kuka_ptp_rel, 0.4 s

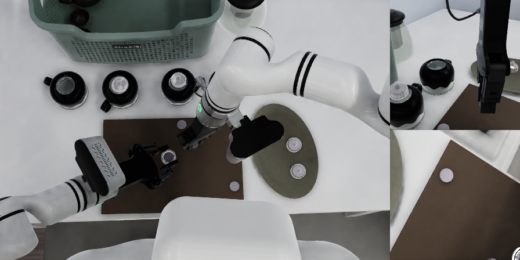R joints 70 106 -141 -62 -98 -67 30, 279 15 92, -13 23 -96, -47 84 27, 19. L joints -10 -82 160 89 153 -10 -185, 252 70 77, 40 -72 -57, -87 -49 0, 23. Camera 71 21 1014, 24 -1 -97, -4 -100 0

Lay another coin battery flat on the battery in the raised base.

R: PTP_REL {A1 2.35, A2 4.07, A3 -0.16, A4 2.95, A5 -0.45, A6 1.17, A7 1.27}
R: GRIP(12.7)
L: GRIP(17.1)
